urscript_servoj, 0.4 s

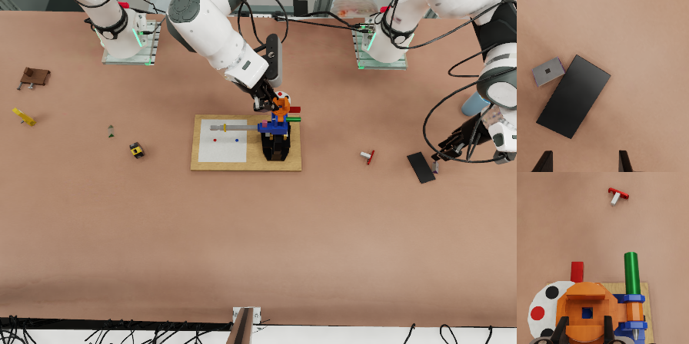R joints 24 20 30 -110 17 150 -53, 407 65 264, 1 51 -86, 100 -1 0, 31. L joints 112 -47 -95 -133 -67 112 7, 491 589 133, 5 -20 -98, 76 -63 17, 56. Camera 840 27 936, -32 0 -95, -1 100 0
servoj([0.4203, 0.3421, 0.5240, -1.9258, 0.2983, 2.6228, -0.9247]) # right
rq_move(165) # right
servoj([1.9475, -0.8176, -1.6663, -2.3163, -1.1740, 1.9524, 0.1150]) # left
rq_move(93) # left

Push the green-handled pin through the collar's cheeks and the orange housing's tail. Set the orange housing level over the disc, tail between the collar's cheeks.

rq_move(254) # right
servoj([2.1524, -0.8987, -1.7944, -2.2129, -1.1918, 1.9297, -0.1123]) # left
